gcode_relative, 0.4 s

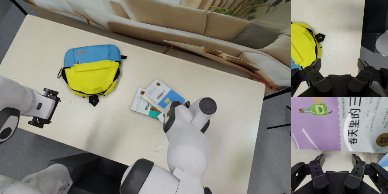R 537 -392 22, 7 -6 -100, 59 81 0, 64. L 327 213 303, 0 0 -100, -100 1 0, 85. Camera 324 -178 1003, 23 7 -97, 28 -96 0

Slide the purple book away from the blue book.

T1 G91 G1 X0.5 Y0.3 Z-9.7 A0.0 B0.0 C0.0 S64.0
